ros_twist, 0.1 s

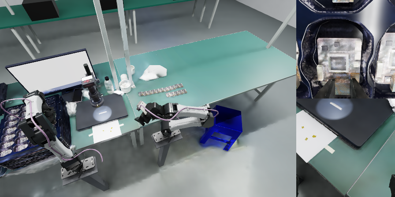R 130 -156 199, 62 53 -58, 65 -76 0, 88. L 301 392 171, -4 7 -100, 100 2 -4, 13. Camera -377 -16 1021, 58 -23 -78, -37 -93 0

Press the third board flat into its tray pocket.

right_twist: {linear: {x: 0.000, y: 0.000, z: 0.000}, angular: {x: 0.00, y: 0.00, z: 0.00}}
right_gripper: {position: 0.089}
left_twist: {linear: {x: 0.000, y: 0.000, z: 0.000}, angular: {x: 0.00, y: 0.00, z: 0.00}}
left_gripper: {position: 0.009}
